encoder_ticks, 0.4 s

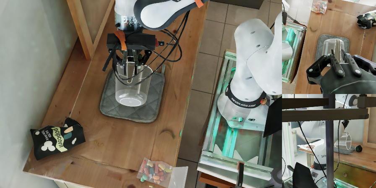R joints 35 -24 -27 -146 11 121 79, 386 117 170, -9 34 -94, 96 26 0, 29. Camera 172 698 1122, 14 -47 -87, -96 -29 0
2442,1780,1737,387,2177,3427,2947,29

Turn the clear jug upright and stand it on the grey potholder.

2452,1772,1728,368,2180,3445,2950,0
